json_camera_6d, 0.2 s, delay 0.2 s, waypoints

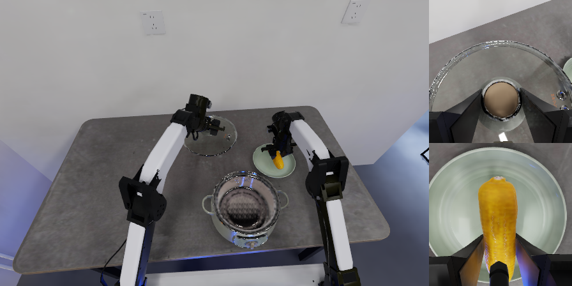R 282 64 930, 1 61 79, 99 -14 9, 34. L -24 -70 835, 26 -2 97, 93 26 -24, 45. Camera 808, -1 -65 -76
{"right": {"position": [0.282, 0.064, 0.930], "rotation": [-0.165, -0.779, 0.605, 0.986, -0.138, 0.092], "gripper": 0.034}, "left": {"position": [-0.024, -0.070, 0.835], "rotation": [0.249, -0.965, -0.084, 0.934, 0.262, -0.242], "gripper": 0.045}}

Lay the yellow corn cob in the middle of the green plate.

{"right": {"position": [0.281, 0.076, 0.947], "rotation": [-0.175, -0.778, 0.603, 0.985, -0.146, 0.096], "gripper": 0.000}, "left": {"position": [-0.024, -0.070, 0.835], "rotation": [0.248, -0.965, -0.086, 0.935, 0.262, -0.239], "gripper": 0.000}}
